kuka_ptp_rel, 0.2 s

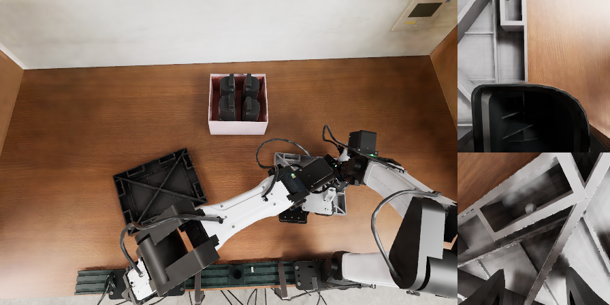R joints -13 93 42 -28 -16 27, 282 -269 25, 21 23 -95, -59 -74 -32, 42. L joints -63 118 88 -45 11 34, 177 -166 81, -6 -32 -95, -99 15 1, 61. Camera 66 22 794, 37 -1 -93, -4 -100 -1

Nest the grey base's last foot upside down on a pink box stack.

R: GRIP(42.2)
L: PTP_REL {A1 -0.07, A2 -0.62, A3 0.80, A4 -0.46, A5 0.22, A6 -0.15}
L: GRIP(54.3)
